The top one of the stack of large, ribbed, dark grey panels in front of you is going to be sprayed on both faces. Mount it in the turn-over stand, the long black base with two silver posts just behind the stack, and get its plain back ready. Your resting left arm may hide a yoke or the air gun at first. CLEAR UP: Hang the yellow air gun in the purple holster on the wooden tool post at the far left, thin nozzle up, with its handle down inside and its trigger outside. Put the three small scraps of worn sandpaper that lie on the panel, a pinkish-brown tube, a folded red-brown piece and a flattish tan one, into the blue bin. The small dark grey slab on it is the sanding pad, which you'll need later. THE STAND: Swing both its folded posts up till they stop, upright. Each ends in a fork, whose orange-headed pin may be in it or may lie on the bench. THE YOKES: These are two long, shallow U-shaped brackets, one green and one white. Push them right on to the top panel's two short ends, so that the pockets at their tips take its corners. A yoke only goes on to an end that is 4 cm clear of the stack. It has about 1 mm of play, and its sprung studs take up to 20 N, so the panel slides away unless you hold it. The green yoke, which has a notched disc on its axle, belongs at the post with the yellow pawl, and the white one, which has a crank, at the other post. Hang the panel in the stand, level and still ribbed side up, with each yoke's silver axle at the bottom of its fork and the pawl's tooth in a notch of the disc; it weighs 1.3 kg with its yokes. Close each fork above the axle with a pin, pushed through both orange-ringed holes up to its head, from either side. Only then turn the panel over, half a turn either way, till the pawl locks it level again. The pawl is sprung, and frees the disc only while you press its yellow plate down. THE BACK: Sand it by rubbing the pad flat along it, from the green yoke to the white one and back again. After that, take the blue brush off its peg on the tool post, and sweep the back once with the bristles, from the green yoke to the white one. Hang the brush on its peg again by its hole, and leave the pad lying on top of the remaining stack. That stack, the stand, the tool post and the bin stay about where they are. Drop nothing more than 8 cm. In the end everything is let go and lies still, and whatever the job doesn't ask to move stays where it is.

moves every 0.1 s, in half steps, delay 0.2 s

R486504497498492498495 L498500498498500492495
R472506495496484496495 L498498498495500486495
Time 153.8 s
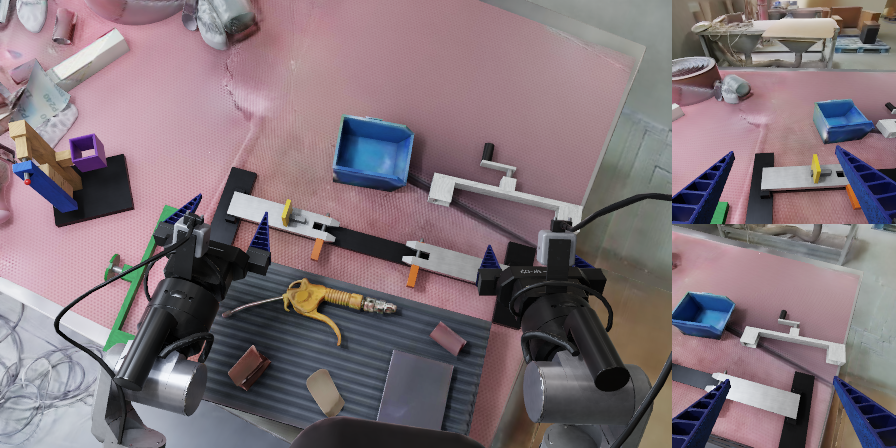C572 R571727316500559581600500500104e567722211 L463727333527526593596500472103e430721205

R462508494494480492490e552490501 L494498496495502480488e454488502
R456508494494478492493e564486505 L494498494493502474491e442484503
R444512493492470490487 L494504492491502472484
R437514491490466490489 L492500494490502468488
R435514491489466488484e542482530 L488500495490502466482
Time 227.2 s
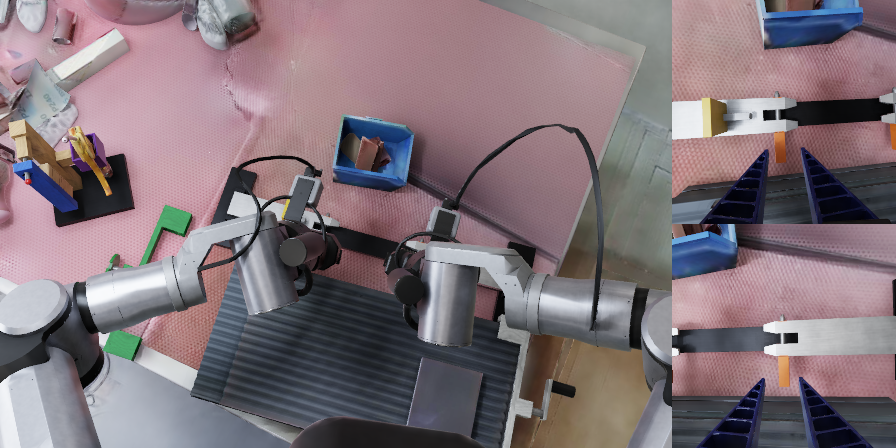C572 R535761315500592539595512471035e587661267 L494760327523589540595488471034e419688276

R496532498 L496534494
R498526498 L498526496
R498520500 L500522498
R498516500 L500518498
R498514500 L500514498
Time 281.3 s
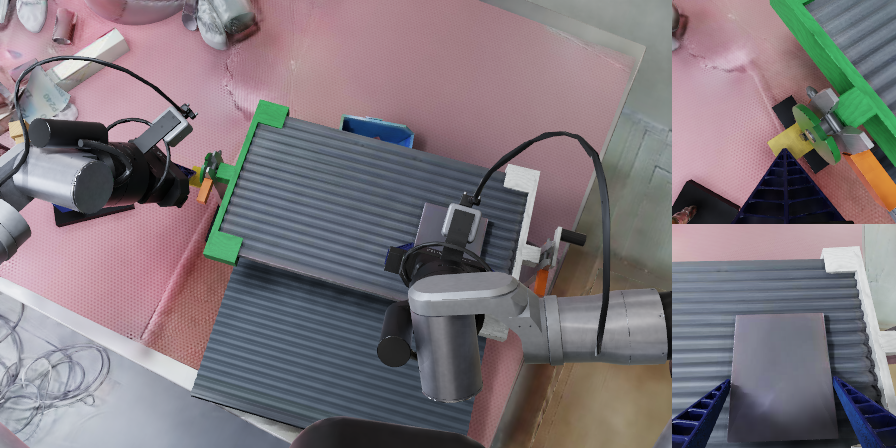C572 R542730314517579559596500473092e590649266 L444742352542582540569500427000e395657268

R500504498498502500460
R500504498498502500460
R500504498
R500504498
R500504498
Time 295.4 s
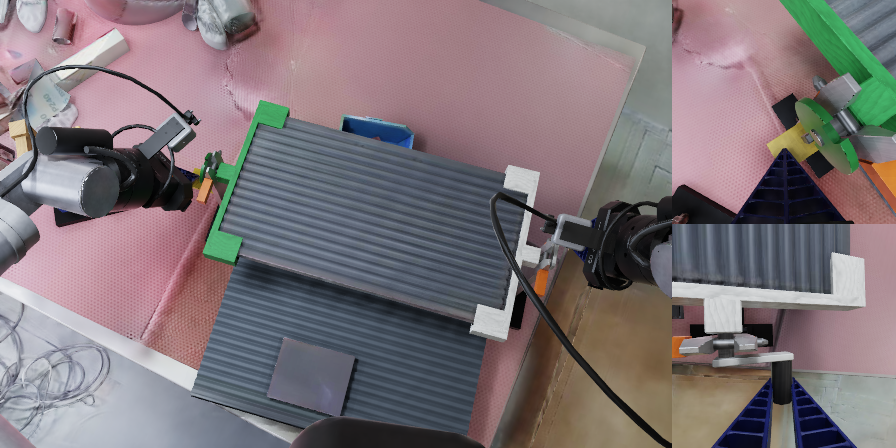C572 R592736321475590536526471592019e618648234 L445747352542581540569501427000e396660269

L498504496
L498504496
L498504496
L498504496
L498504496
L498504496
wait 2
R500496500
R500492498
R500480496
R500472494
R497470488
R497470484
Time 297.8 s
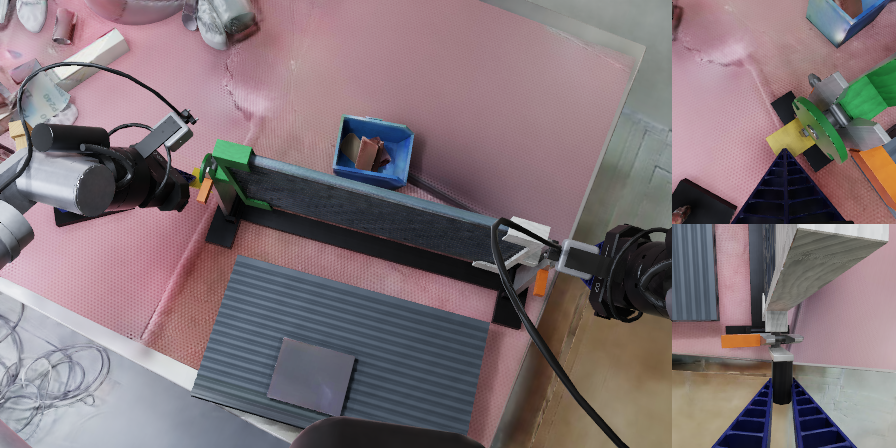C572 R587725306475590535527471592019e621641222 L444744351541582539569500427000e396658269

R495514476 L504490508
R495516478 L504490508
R495518482 L504490508
R497518484 L504490508
R497518486 L504490508
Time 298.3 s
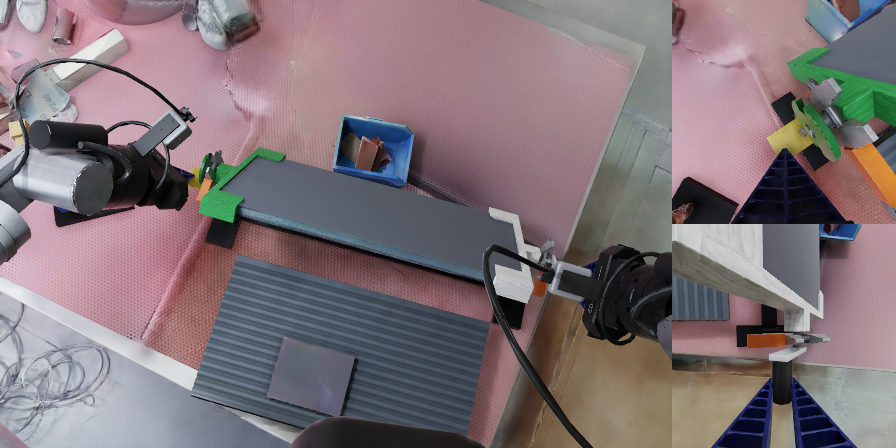C572 R586728302475590536526471592019e622640219 L444743351541582539569500427000e395657268

R497518488 L504492506
R498516490 L502496504
R500516492
R500516494
R500516494
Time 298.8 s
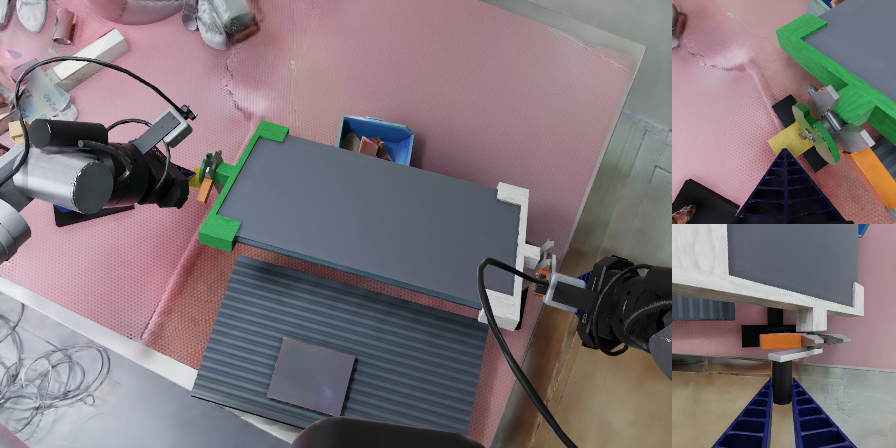C572 R585732300475590536526471592019e622640218 L444742352542582540569500427000e395657268

R500514496
R500512498
R500512498
R500510498
R500510498
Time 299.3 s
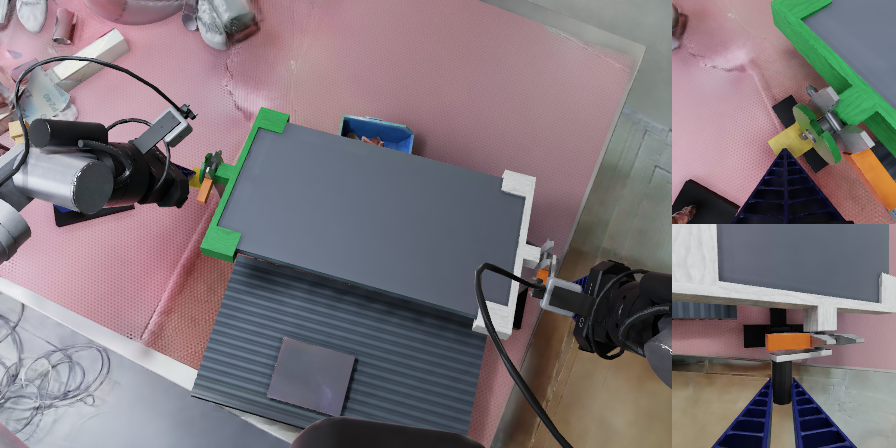C572 R585735299475590536526471592019e622641218 L444742352542582540569500427000e395657268

R500510500
R500508500
R500504500
hold
hold
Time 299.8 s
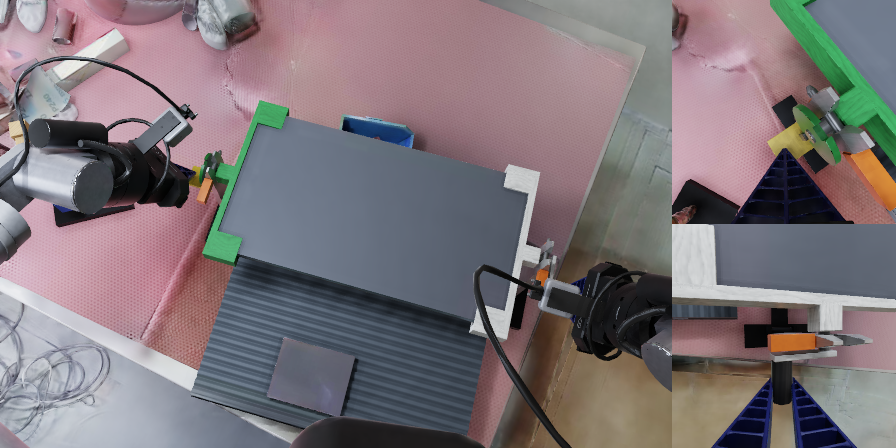C572 R585736299475590536526471592019e622641219 L444742352542582540569500427000e395657268

hold
hold
R500502500500500500526 L490488502
R500502500500500500526 L480478507
R506496496500500500520 L464464494502492500500
R512488493 L455458476502488498500
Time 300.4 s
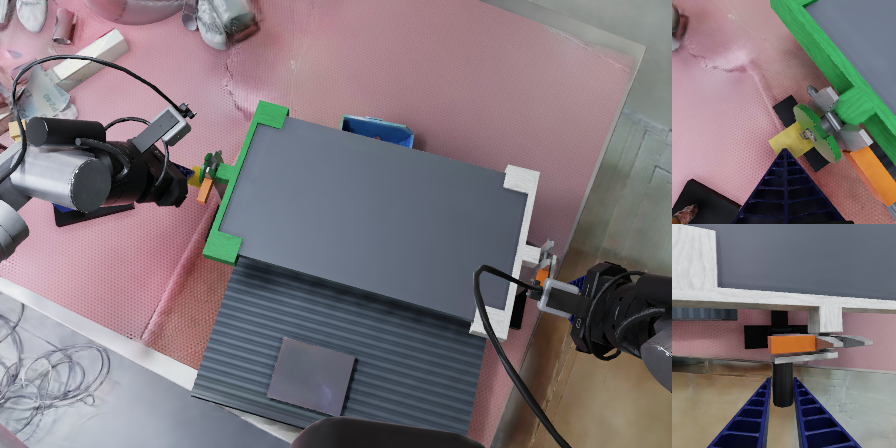C572 R584736299474590535526471592040e622641218 L443740352542582540568501427000e394655266

R516486495 L462468470502492500500
R516478493 L472480457504486498500
R517466489 L473484441506482498500
R519460489 L468490427504482500500
R516476495 L486496451500490500500
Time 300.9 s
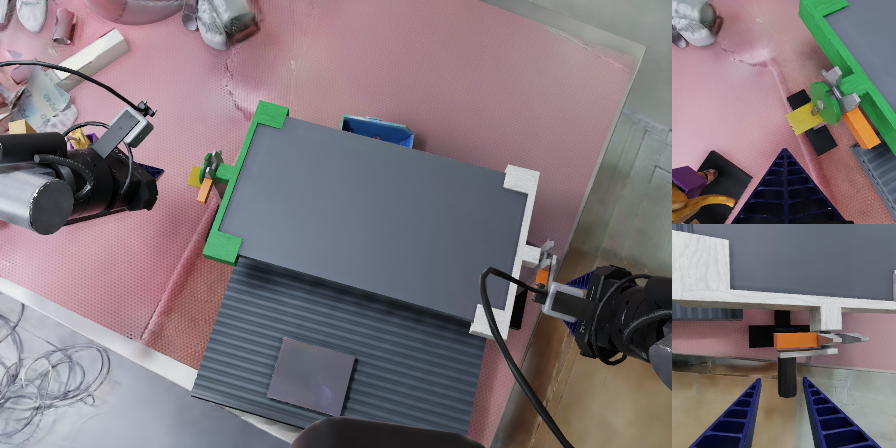C572 R585731296474590535527472592043e622639216 L432731345536579550578503438000e387646256

R504476490500500500500 L486496451500490498500
R491468476498500504500 L473488443504482498500
R487460475498500504500 L467488432504480498500
R495476486 L488496453502490498500
R477488487496498504500 L482496461502488500514
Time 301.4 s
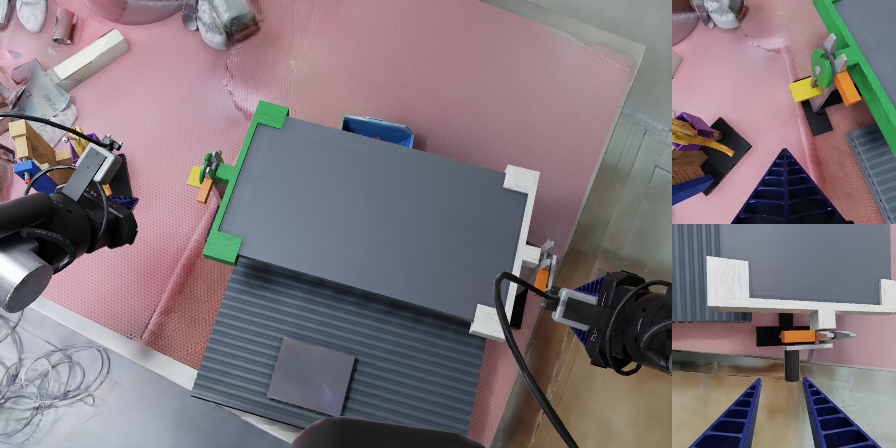C572 R583724291470590533527474593043e622635211 L425727332529576558587504451000e383636243

R453494476492498510500 L470490461506480498509
R439494473495498512500 L464490454506478498505
R465496484496498506500 L482496467502488498500
R465496486496498506500 L481496481502488498513
R451496480494498510500 L467492486506480498514
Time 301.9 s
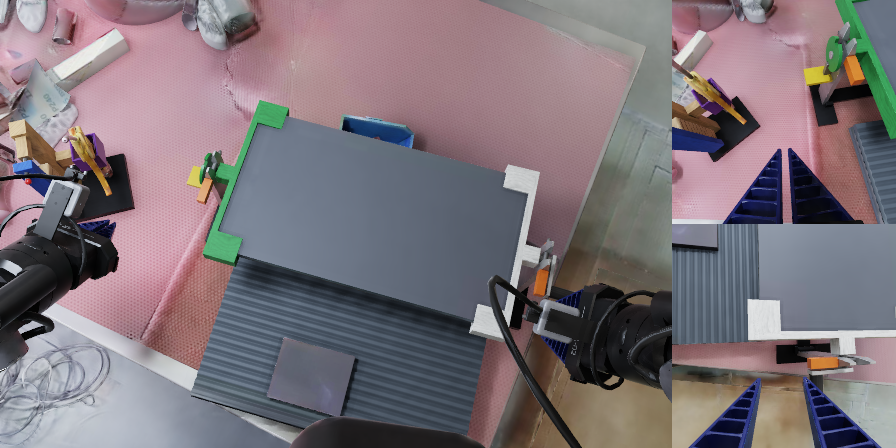C572 R571722285462588528528482594043e621634210 L418724323521572566594505465011e383630231

R439496473493496512500 L459490484506478500508
R465498486496498506500 L479496489502488500500
R463500488498498506505 L478496495504486498519
R449504482496498508505 L466494498506478498519
R437506477494496510500 L460492498506476498510
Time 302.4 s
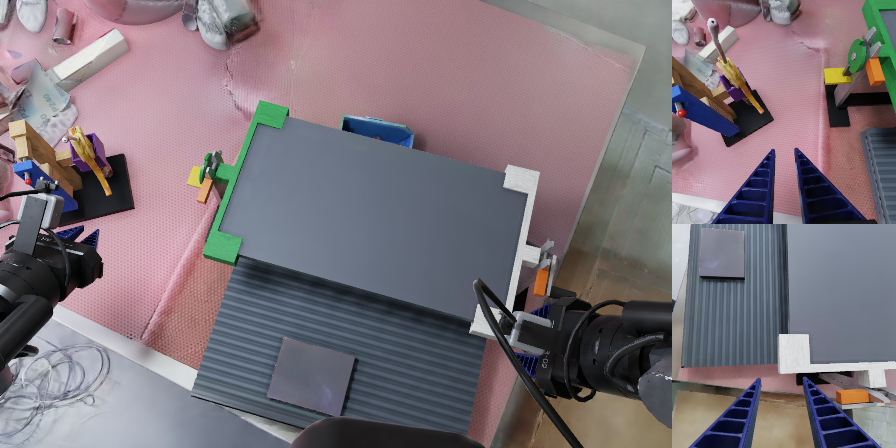C572 R558722280454586523527489596046e621635213 L410721322510568572598505482034e382629226

R463502488496498506500 L480496499504488498500
R465508490498498504509 L476498501504486498510e504492502
R449516488496500506509 L464494504506480498510e504492504
R435520481494498508505 L460494502506478500506
R463512490 L476498501504486500500
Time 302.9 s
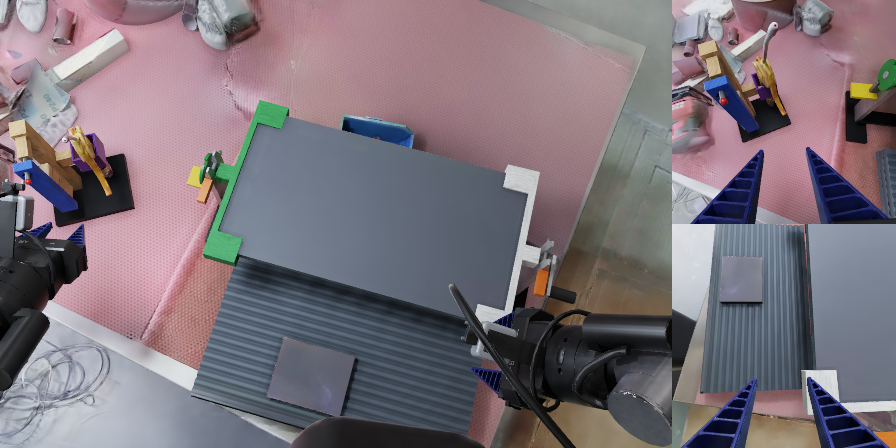C572 R545724276447583519527495596056e622639218 L402720323500564577600504497049e382629225

R466516494500498502514 L478502505504486498500
R452526496500500502514 L469502512506480498500
R439530487498498504507e494556546 L461502514506478500500
R466518494e497540524 L474502509502486500500
R466524498498500502517 L481516523502486498500e502506540
